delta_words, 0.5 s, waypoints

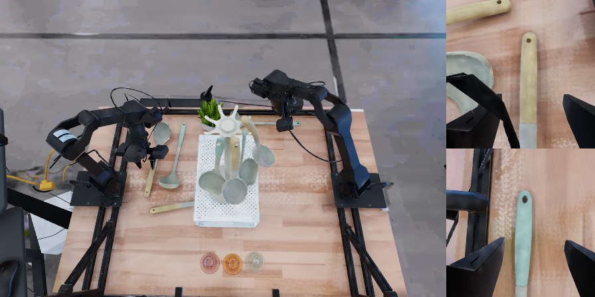R 258 970 585, 46 89 -2, -2 -1 -100, 49. L -310 956 367, 4 84 -55, -98 13 13, 49. Camera 1034, -1 91 42, 100 1 0

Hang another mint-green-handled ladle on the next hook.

R left 6 down 19 away 6 tipright 1 close 7 L right 0 tipaway 0 open 1
